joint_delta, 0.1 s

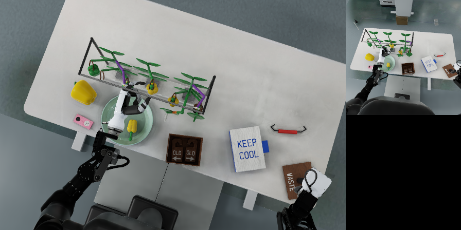R joints 66 -59 -21 79 -71 -7 -31, 403 -480 57, 7 16 -98, 90 -43 0, 72, tips -27 103 191, -28 191 205, -38 125 157, -59 130 148, -79 136 140. L joints -6 -1 -69 -87 69 25 -4, 488 166 230, 64 -69 34, 76 62 -17, 49, tips 9 107 197, 10 189 202, 23 127 151, 45 133 146, 66 138 140. Camera 279 -9 1560, 12 5 -99, 35 -94 0

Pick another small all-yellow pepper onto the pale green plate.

R500500500500500500500503t500500500i500499500 L480491506509508510510506t500501500i500499500
